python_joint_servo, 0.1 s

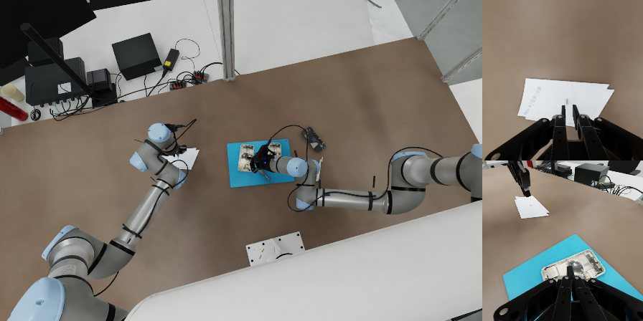R joints 26 -52 78 -33 83 31, 499 7 74, 50 49 -71, 70 -72 0, 0. L joints -54 -122 -77 -105 -121 -43, 617 352 64, 5 0 -100, -10 -99 -1, 16. Camera 137 165 1337, 28 -9 -96, -26 -97 1
right.servo_j([0.453, -0.905, 1.356, -0.581, 1.449, 0.539])
right.gripper.move(0.000)
left.servo_j([-0.948, -2.134, -1.351, -1.841, -2.115, -0.756])
left.gripper.move(0.016)

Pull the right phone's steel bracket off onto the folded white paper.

right.servo_j([0.453, -0.905, 1.355, -0.581, 1.449, 0.539])
left.servo_j([-0.956, -2.131, -1.369, -1.823, -2.120, -0.748])
